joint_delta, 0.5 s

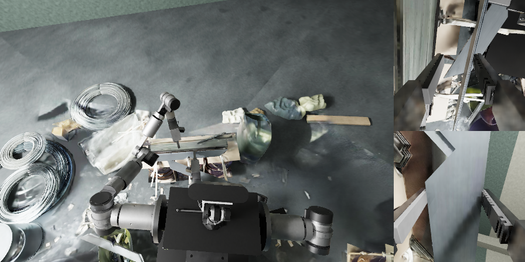R joints 123 -114 -165 -78 -40 83 -24, 377 79 116, 93 13 -33, 32 9 94, 51. L joints -143 -102 118 -69 -43 128 21, 418 176 173, -33 -16 -93, -88 -30 37, 30. Camera -84 49 1255, 48 2 -88, 7 -100 1

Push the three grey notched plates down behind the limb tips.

R502500501500499500500460 L480390513627576481597501
